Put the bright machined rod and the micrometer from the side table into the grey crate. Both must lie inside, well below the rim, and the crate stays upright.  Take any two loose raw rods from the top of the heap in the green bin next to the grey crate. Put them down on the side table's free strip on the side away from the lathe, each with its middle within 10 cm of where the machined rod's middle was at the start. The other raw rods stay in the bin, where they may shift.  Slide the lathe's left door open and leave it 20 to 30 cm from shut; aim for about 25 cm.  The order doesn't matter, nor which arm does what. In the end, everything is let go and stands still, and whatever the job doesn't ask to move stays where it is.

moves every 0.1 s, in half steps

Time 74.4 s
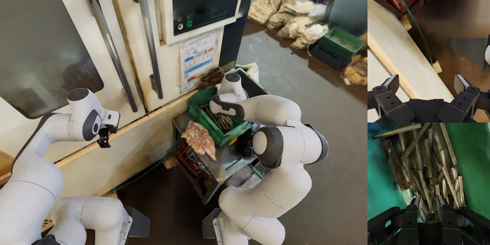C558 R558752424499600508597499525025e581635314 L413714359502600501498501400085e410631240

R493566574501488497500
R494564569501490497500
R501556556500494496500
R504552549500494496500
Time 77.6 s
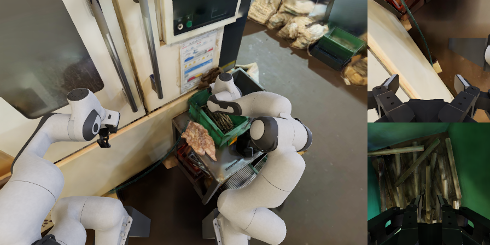C558 R555765439500600509593496536025e585649330 L413714359502600501498501400085e410631240

R500502496
hold
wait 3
R500514504
R498526508
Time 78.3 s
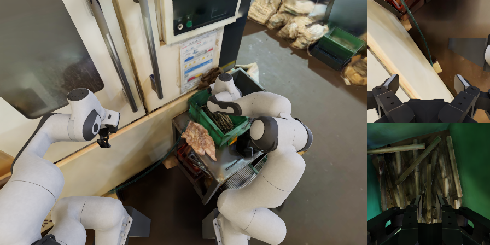C558 R555765438501600509593496536025e585649330 L413714359502600501498501400085e410631240

R499530510
R498536513501502502500
R498540515
R497542518
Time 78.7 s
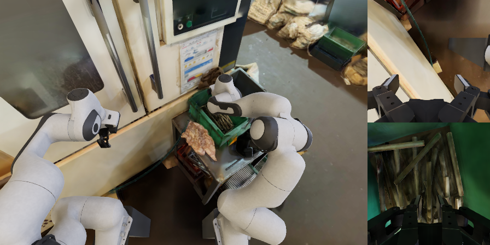C558 R556768437501600508594496535025e585649330 L413714359502600501498501400085e410631240

R495538519
R495536519
R493532520
R495528519
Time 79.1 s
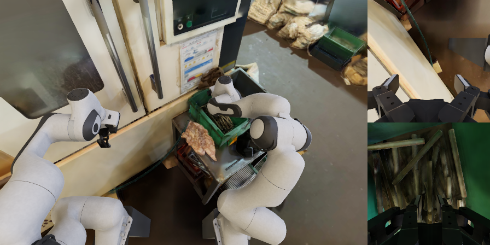C558 R556770437500600508594497535025e586651331 L413714359502600501498501400085e410631240

R496526516
R497524518
R497524518
R497522518
R497522518
R497522518
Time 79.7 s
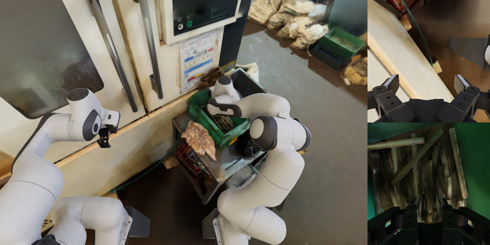C558 R556771437500600508594497535025e586651332 L413714359502600501498501400085e410631240

R495524519
R496522516
R496516516
R498508515
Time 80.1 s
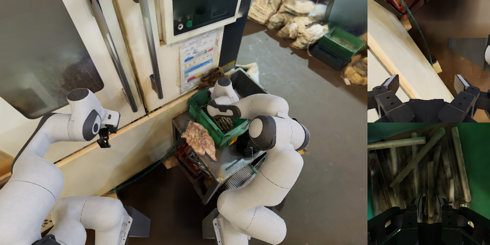C558 R555774437500600509593497535025e585652333 L413714359502600501498501400085e410631240

R499506514
R499506514
R500506512
R501504509501500502475
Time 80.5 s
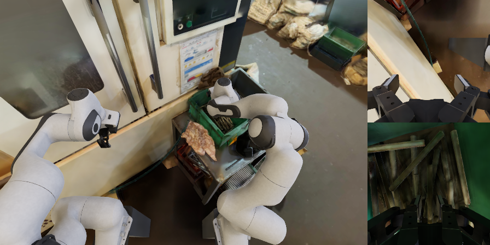C558 R555774439500600509594497535024e585653334 L413714359502600501498501400085e410631240

R500502504501500502475
R501500502500500500476
R500498500500500500491
R501498497500500500491
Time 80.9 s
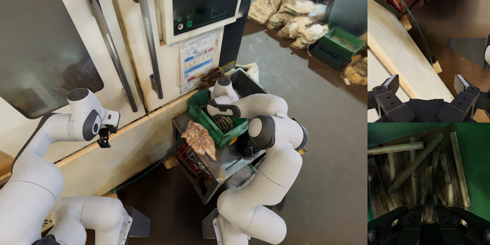C558 R555774439500600509594497535009e586654334 L413714359502600501498501400085e410631240

R501498497500500500491
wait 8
R506478483500506500491
R510456466500514500491
R518424440497524499491
R524398416496532500491
R528378388494540501491
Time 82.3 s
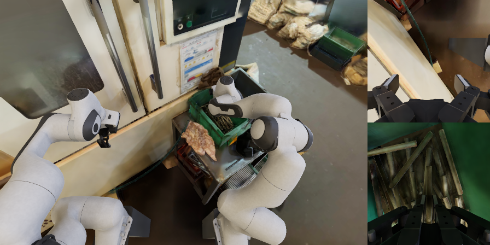C558 R557767436500599511597498524009e585648329 L413714359502600501498501400085e410631240

R524404400493530500491
R527404386492534498491
R526408375491540501491
R529400361490548503491
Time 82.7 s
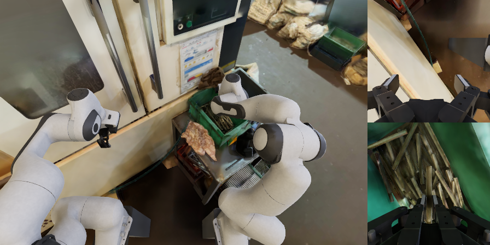C558 R561753425500600509600499507009e581636315 L413714359502600501498501400085e410631240

R536396350490554503491
R530422379493540500491
R533426376493540497491
R524442381495538499491
